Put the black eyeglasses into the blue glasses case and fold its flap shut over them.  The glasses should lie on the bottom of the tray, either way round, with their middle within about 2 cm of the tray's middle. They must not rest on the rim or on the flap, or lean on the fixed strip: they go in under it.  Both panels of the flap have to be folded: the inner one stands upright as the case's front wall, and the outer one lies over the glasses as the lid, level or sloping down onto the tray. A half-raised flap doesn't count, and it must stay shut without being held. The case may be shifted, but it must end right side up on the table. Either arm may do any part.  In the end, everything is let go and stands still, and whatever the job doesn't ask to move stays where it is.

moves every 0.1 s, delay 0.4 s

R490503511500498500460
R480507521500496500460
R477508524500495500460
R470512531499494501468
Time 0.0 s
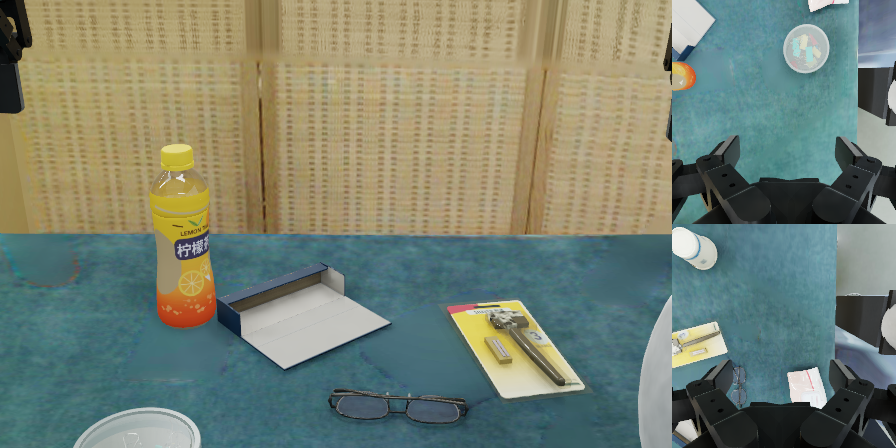C523 R560538372501600500493500400085e549453254 L436537385500600502488502401085e424453266

R468515535499494501478
R465517539499494501488
R473514531499495501500
R472515532499495501500
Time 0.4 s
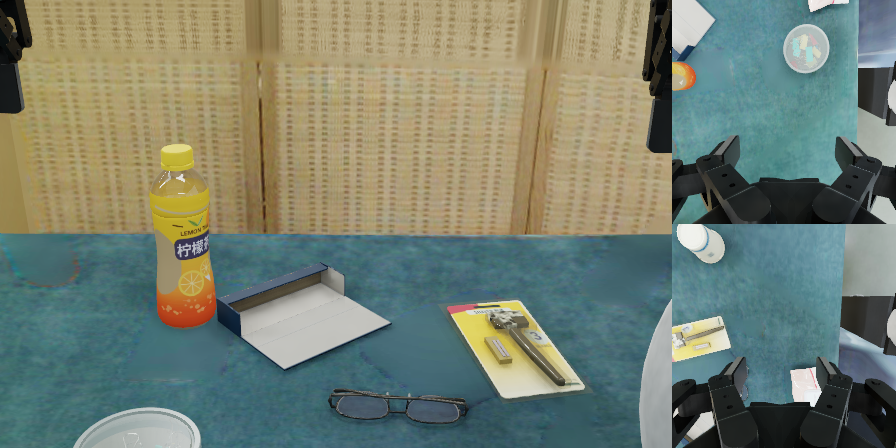C523 R558539374502600501496501400062e550452256 L436537385500600502488502401085e424453266

R471516534499495501500
R466517537499494502500
R472515530499496502500
R472517531499495502500
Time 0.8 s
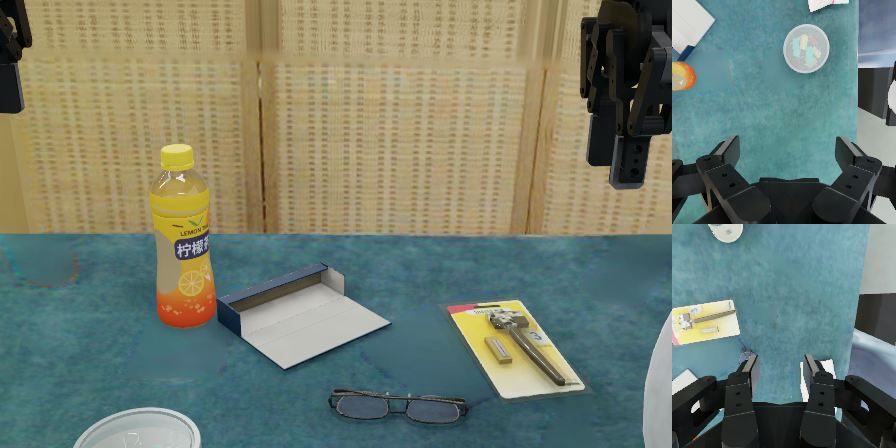C523 R549542384502600501505501400040e551448267 L436537385500600502488502401085e424453266

R471519533499494501500
R467521537499493501500
R473517530499495501500
R473519532499494501500
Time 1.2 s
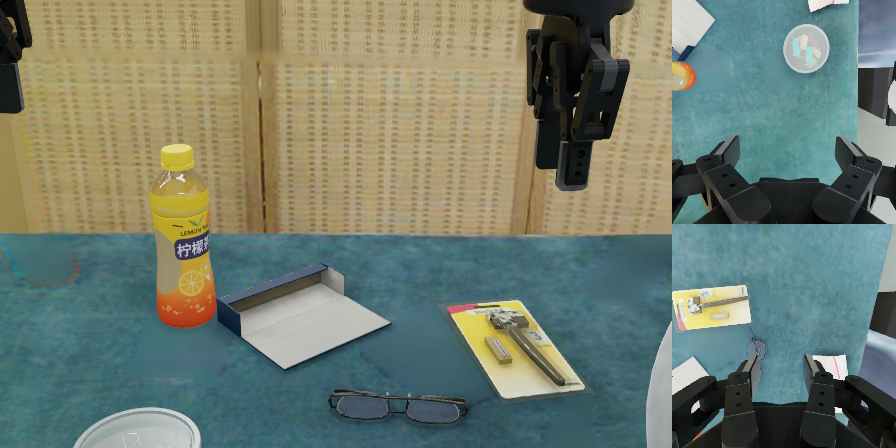C523 R542546392502600501510500401040e551446278 L436537385500600502488502401085e424453266

R473520534499494501500
R469522537500492501500
R475519530500493501500
R475521531500493500500
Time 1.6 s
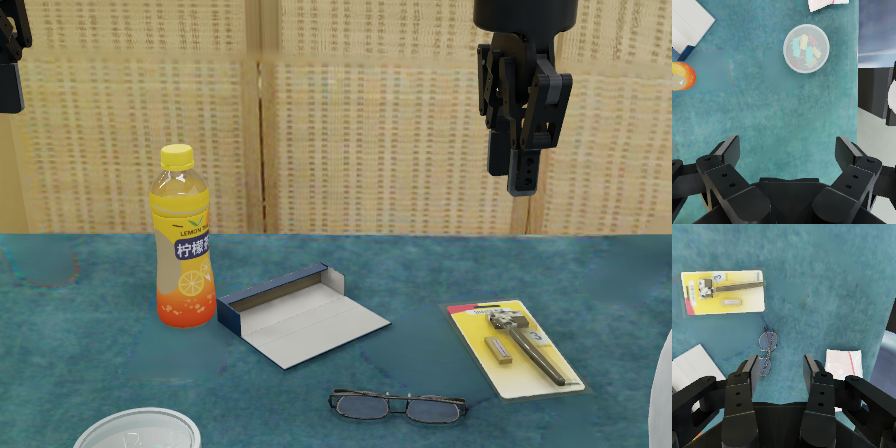C523 R535550400501600500516500401040e550445289 L436537385500600502488502401085e424453266

R475522533500492500500
R472524537500491500500
R477520531500492500500
R476523532500492499500
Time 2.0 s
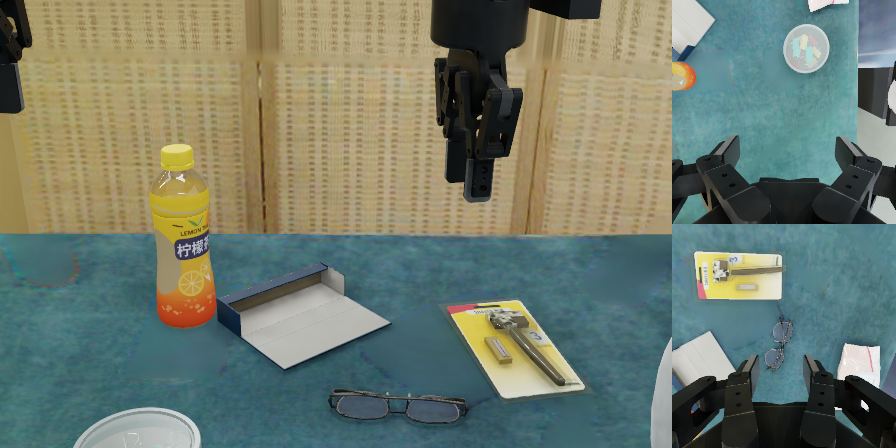C523 R527554408500600500521500402040e549446299 L436537385500600502488502401085e424453266

R475524534500491499500
R471526537500491500500
R477522530500493500500
R476524532500492500500
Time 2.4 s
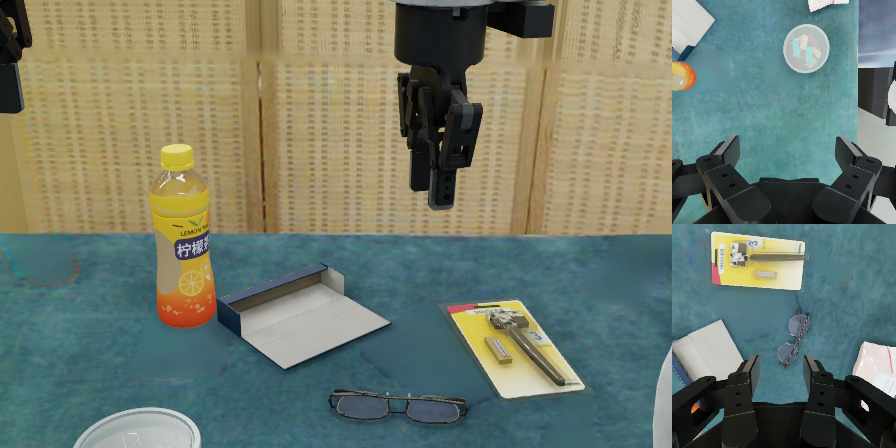C523 R521559415500600500527500404040e547448310 L436537385500600502488502401085e424453266

R475525533500491500500
R471527537501491500500
R476522530501493500500
R475525531500492500500
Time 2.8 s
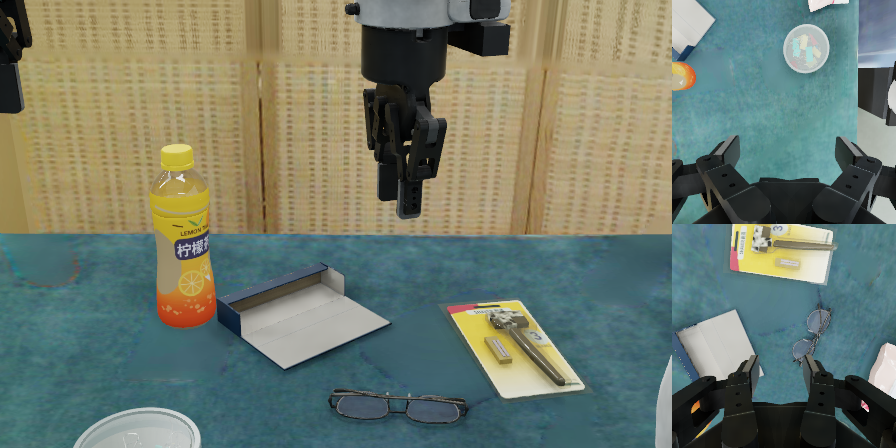C523 R514565423500600500534500406040e546452320 L436537385500600502488502401085e424453266

R474526533500492500500
R471529536501491500500
R477524530500492500500
R476526530500492500500
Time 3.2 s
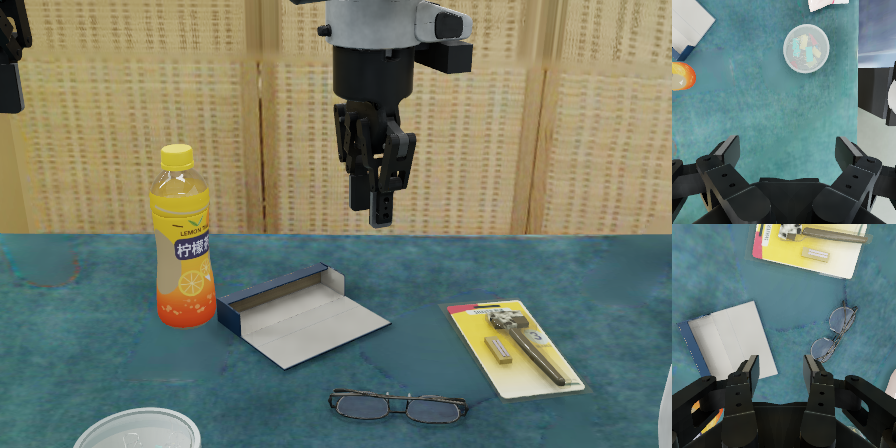C523 R508570430500600500540500408040e544457329 L436537385500600502488502401085e424453266

R475528531500492500500
R472530534500491500500
R477525527500492500500
R476527528500492499500
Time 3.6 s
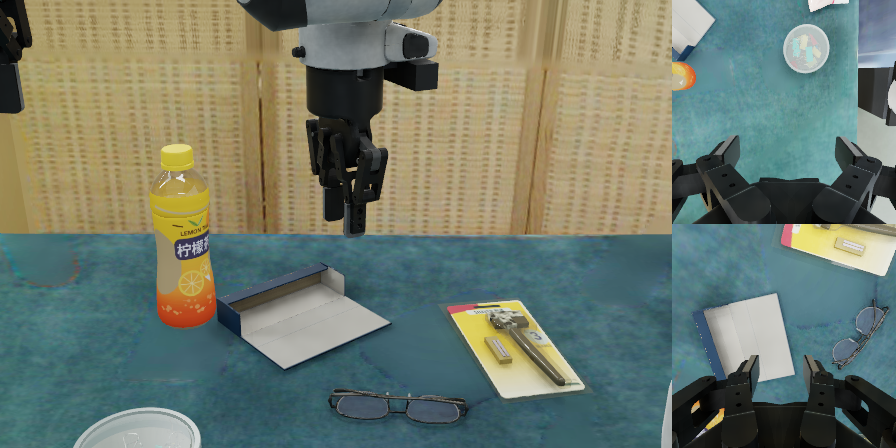C523 R502576437500600500545500411040e542462337 L436537385500600502488502401085e424453266

R476528528500492499500
R476528528499492499500
R478526524499493499500
R481524521499493499500
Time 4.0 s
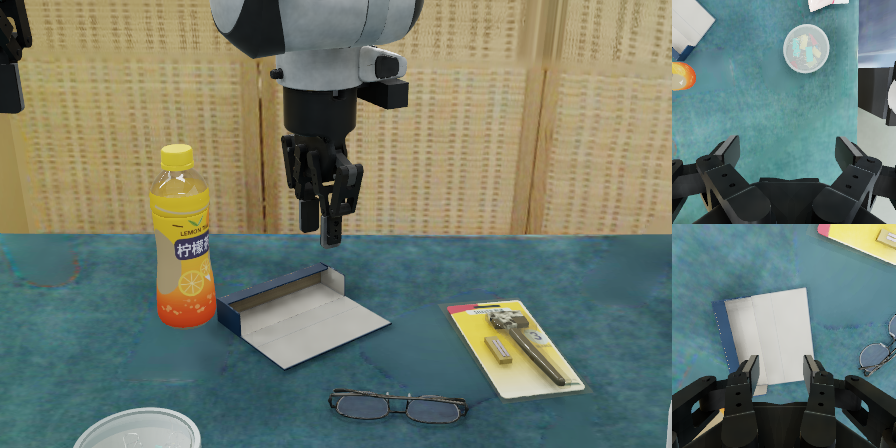C523 R495583445499600501552501414040e538470346 L436537385500600502488502401085e424453266

R485521518499494499500
R488518514499495499500
R490515512498496499500
R492513510498496498500
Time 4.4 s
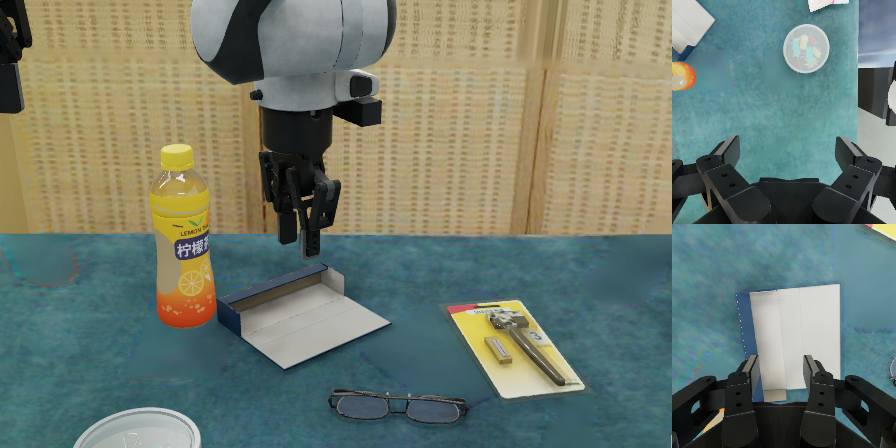C523 R489590452499600501557502418040e535478352 L436537385500600502488502401085e424453266

R493511509499496498500
R493511508499496498500
R493511507499496499500
R494511506499497499500
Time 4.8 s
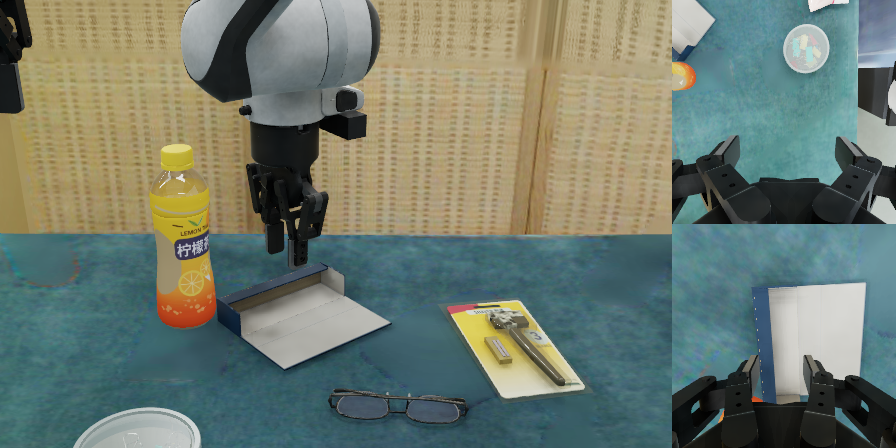C523 R485594455499600501559502420040e533484356 L436537385500600502488502401085e424453266

R496509505499497499500
R498507503499498498500
R499505502499498498500
R500504501499498498500
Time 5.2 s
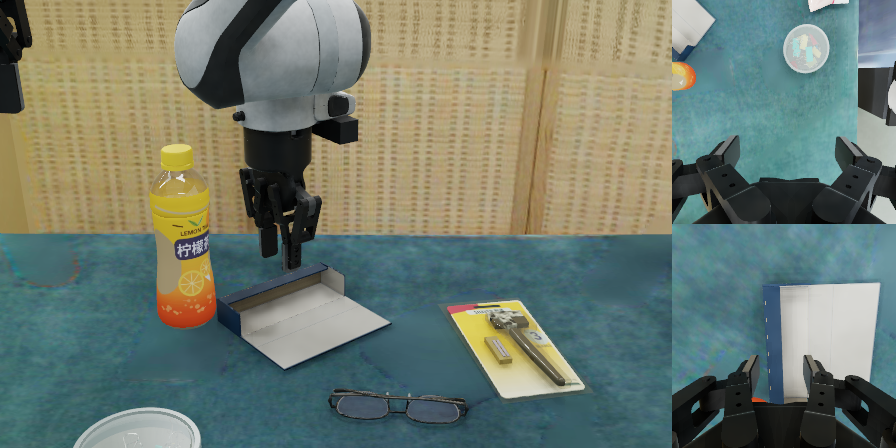C523 R483596457499600501561502421040e532488357 L436537385500600502488502401085e424453266

R500503501
R501503501
R501504500
R501504500
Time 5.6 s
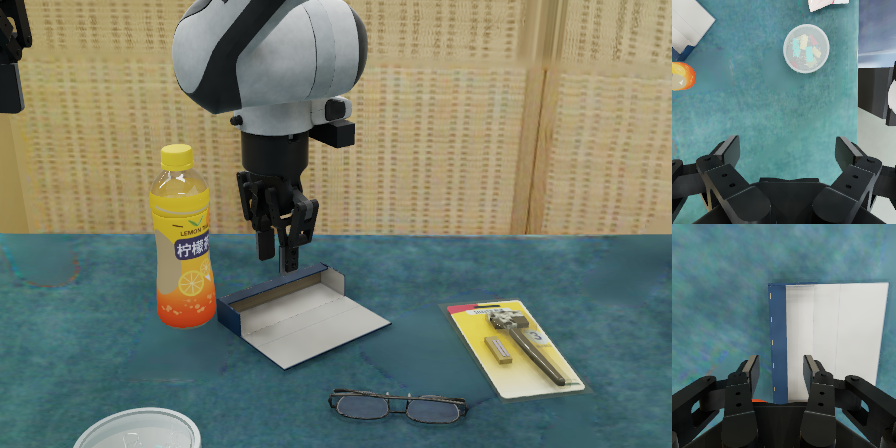C523 R482597458499600501562502421040e532489358 L436537385500600502488502401085e424453266

R501504500
R501504500
R501504500
R501504500
R500504501
R499503501
R499502501
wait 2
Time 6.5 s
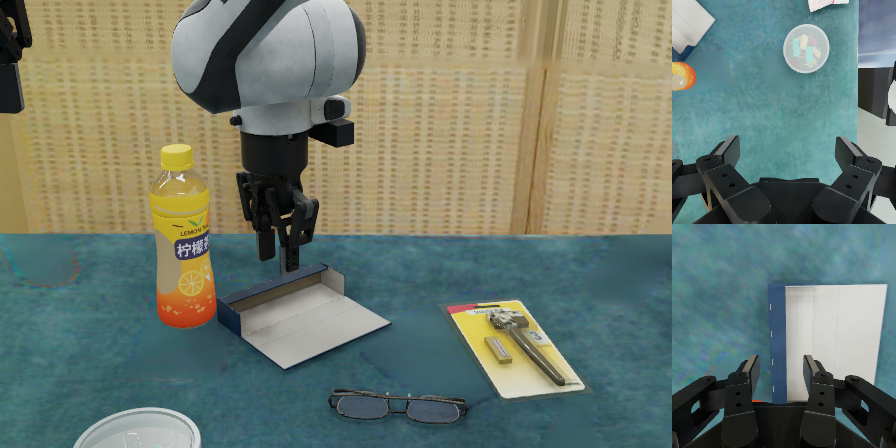C523 R483597458500600501562501422040e532490358 L436537385500600502488502401085e424453266

hold
hold
R498508499
R495516498
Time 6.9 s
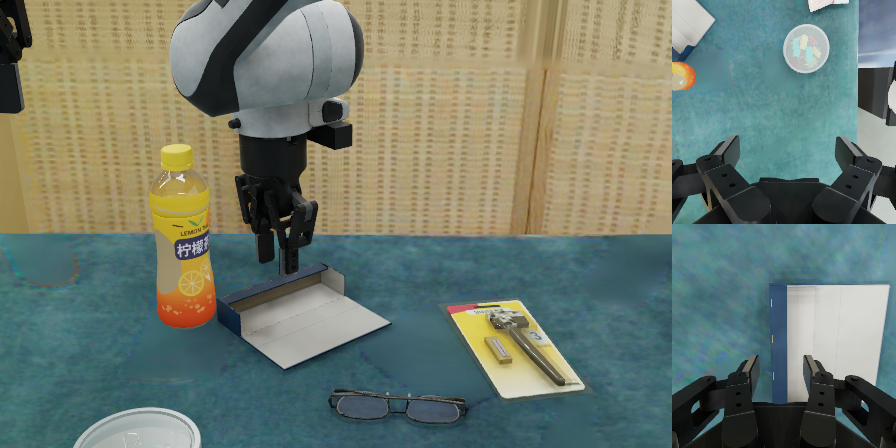C523 R482598458500600500563500422040e531491359 L436537385500600502488502401085e424453266

R495522498
R495525500
R497522501
R499519503
R502512502
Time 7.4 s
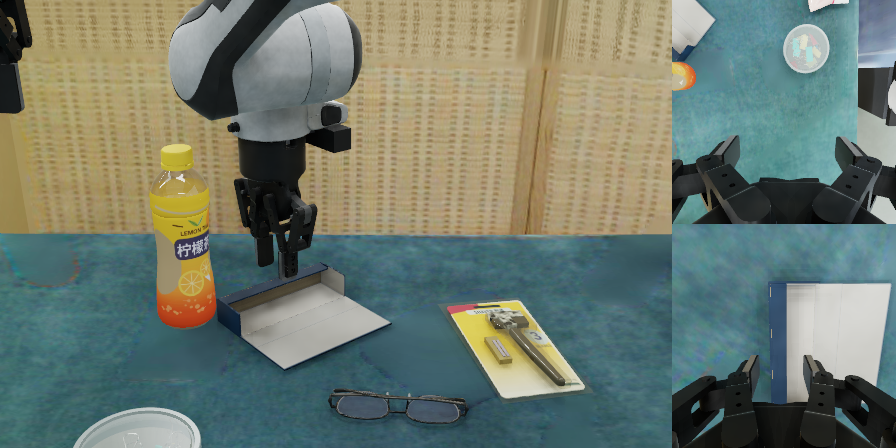C523 R482600457501600499563499423040e531492359 L436537385500600502488502401085e424453266

R504507501503501501500
R508503498503501501500
R511501494503501501500
R515500489
